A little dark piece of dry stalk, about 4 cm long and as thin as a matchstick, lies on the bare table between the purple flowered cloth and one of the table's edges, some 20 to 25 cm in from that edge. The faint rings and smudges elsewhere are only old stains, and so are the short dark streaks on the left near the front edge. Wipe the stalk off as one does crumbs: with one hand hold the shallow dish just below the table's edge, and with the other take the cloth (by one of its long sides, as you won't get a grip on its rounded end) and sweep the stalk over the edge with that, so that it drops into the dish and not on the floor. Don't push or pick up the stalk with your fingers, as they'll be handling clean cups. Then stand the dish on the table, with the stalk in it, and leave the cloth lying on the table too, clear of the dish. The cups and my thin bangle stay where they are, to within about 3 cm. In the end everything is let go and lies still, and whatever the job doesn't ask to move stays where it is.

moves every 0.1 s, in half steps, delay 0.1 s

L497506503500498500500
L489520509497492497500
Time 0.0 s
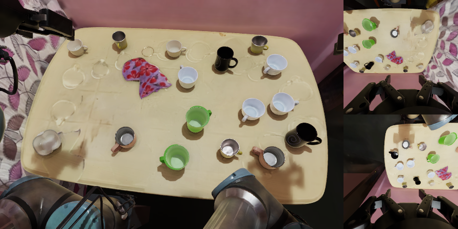C566 R588583321506588547400502508087 L436581334507587549401502511088

L475546519496484492500
L456576530492474485500
L433608537490464480500
L408640537488454473500
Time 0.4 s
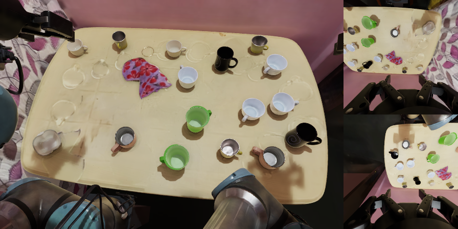C566 R588583321506588547400502508087 L433586336507588548400505506088

L380668532487444468500
L353692517487434462500
L330710497489428458500
L365666489492442466500
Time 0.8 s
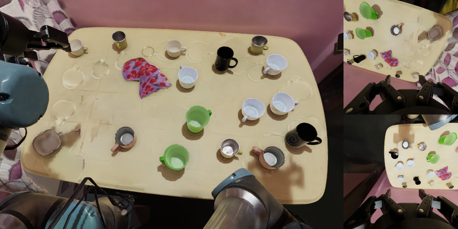C566 R588583321506588547400502508087 L420605341508589545403517483088

L354674464495438465500
L349680435496434461500
L338696402500426456500
L373654414499440464500
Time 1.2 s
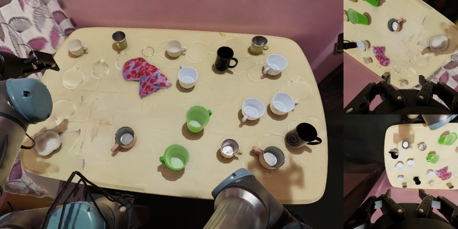C566 R588583321506588547400502508087 L402627337510589544415530458088

L377656388502436461500
L391652365507434460500
L399654340510428457500
L414648320513424456500
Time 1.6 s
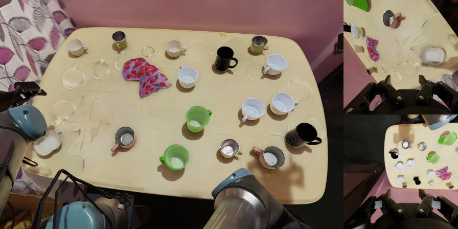C566 R588583321506588547400502508087 L386647324512587548436544437088

L437634315514424456500
L462612321515430461500
L482590336516436465500
L500570361516446471500
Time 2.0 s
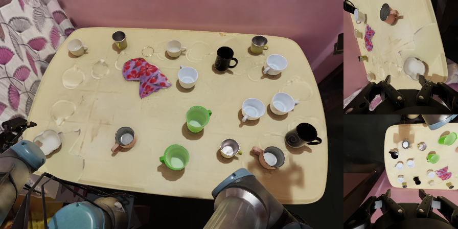C566 R588583321506588547400502508087 L377664303511582556467556424088

L507550389514456477500
L510534419512468483500
L509520448508478490500
L506510470504488493500
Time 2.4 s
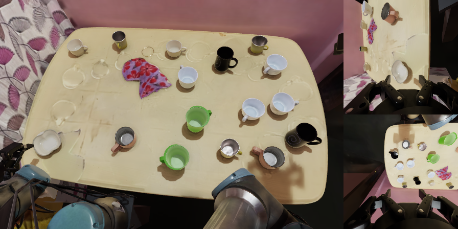C566 R588583321506588547400502508087 L377671288507578563488563423088

L503504484501494496500
L502502494
hold
hold
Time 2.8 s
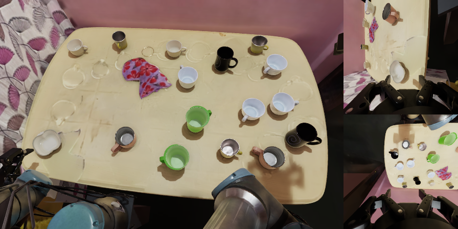C566 R588583321506588547400502508087 L377672286507577564492564424088

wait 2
R499502504499494497500
R499502510497488495500
R499504516496480492500
R496506524495472490500
R496508532494462487500
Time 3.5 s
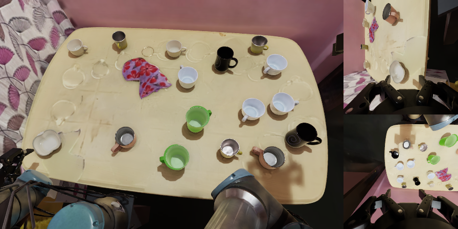C566 R587584322505588547400504504087 L377672286507577564493564424088

R493512542492454485500
R490514549491444482500
R487518559490436478500
R482522566491428476500
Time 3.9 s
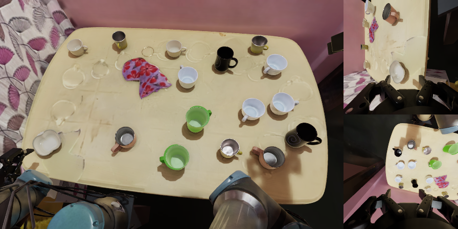C566 R587585326502590544402509485087 L377672286507577564493564424088

R476528572490422473500
R472534579490414473500
R463538587490408472500
R457544593490402472500
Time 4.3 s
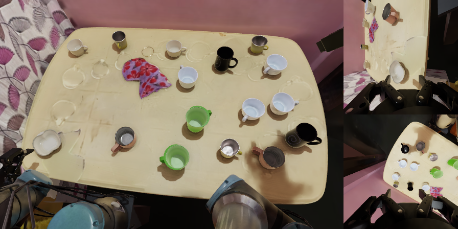C566 R584589336497592540415519450087 L377672286507577564493564424088

R448552599491398470500
R439558602491392470500
R429566605492388468500
R418572608492384468500
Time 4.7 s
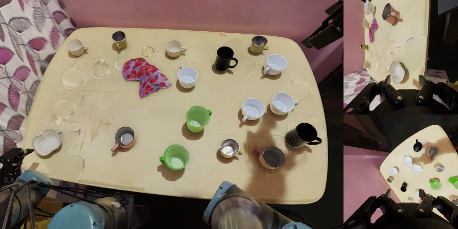C566 R578594346493594535442524422087 L377672286507577564493564424088

R407580608494380468500
R397588609494378468500
R387594606495376471500
R376600602495374471500
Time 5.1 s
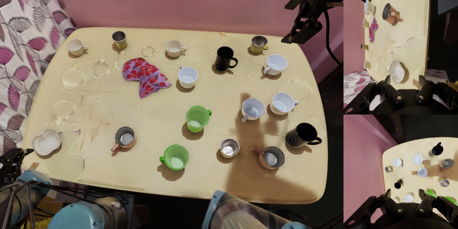C566 R568604359490596527489526404087 L377672286507577564492564424088

R367606597494372473500
R356612591496372473500
R350618583496372475500
R343622574496372475500
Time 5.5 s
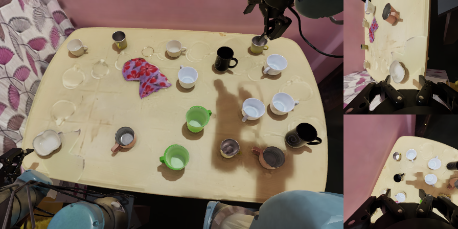C566 R552616371489598519543522412087 L377672286507577564492564424088

R338626564497374478500
R334628555497376478500
R333630546496380480500
R334630536496384482500
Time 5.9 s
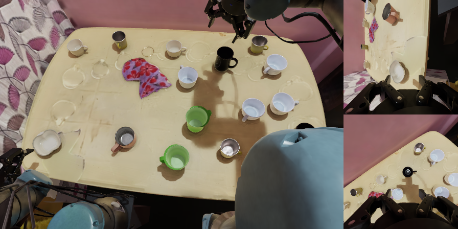C566 R533631379490599512583515446087 L377672286507577564492564424088

R336630526497388484500
R341628517496392486500
R346624508496396486500
R353618500496402488500
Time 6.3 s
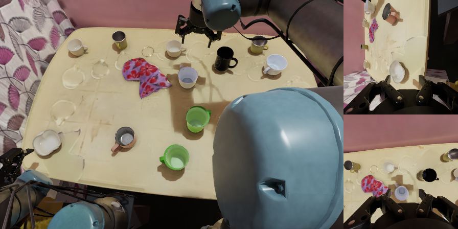C566 R511649382493600506600507496087 L377672286507577564492564424088

R361612494496408488500
R373606490497416491500
R385598485497424491500
R398588483496432492500
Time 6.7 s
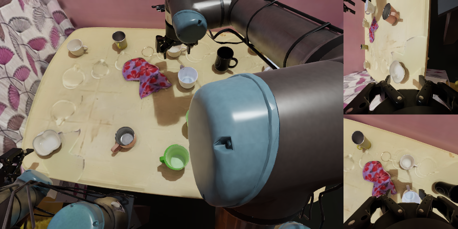C566 R497661382496600502596503529087 L377672286507577564492564424088

R411576483498442493500
R425564484497452495500
R441550487499462496500
R459536491499472497500
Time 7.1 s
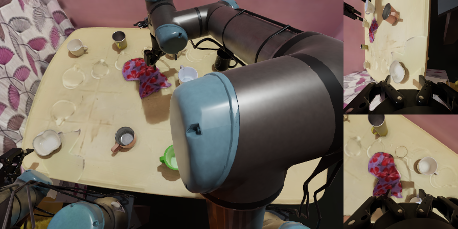C566 R486670380499600500585501552087 L377672286507577564492564424088

R474522496499482497500
R484512499501490498500
R492506499
R496504501
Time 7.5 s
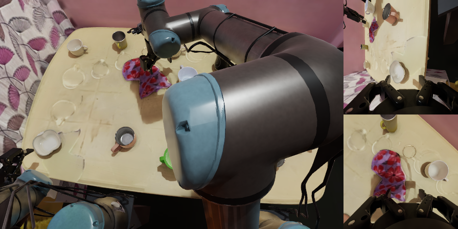C566 R482674379500600500580500559087 L377672286507577564492564424088

hold
hold
hold
hold
